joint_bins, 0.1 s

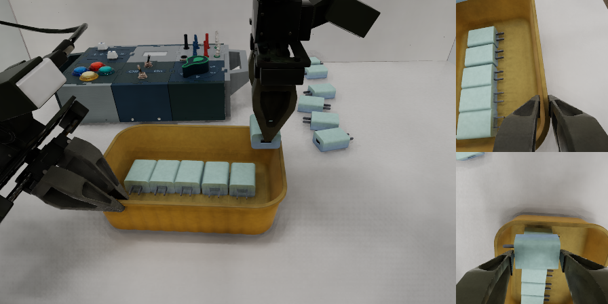R joints 50 10 29 -2 50 139, 236 -48 112, 0 1 -100, -100 -1 0, 47. L joints -9 19 72 79 -49 12, 143 124 59, -2 -72 -69, -98 16 -13, 7. Camera -101 -9 310, 80 2 -60, 1 -100 -2

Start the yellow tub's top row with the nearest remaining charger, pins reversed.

129 130 128 128 126 130 137 128 128 128 128 128 128 0
